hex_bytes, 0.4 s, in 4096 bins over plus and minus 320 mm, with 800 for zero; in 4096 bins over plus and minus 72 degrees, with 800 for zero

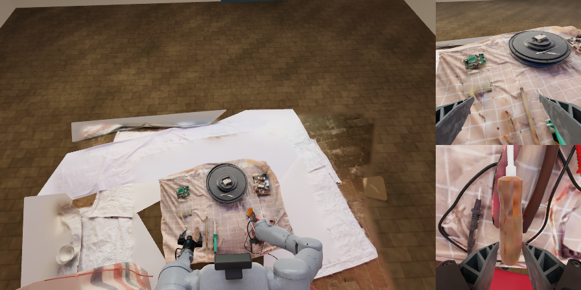R 258 1545 131, 6 98 -18, 95 0 32, 26. L -164 1382 172, 9 62 78, 99 0 -11, 83. Camera 1578, -1 87 49, 100 1 0

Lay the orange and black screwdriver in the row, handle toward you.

7EA8067947FF8007FFFFF800800800800800800000
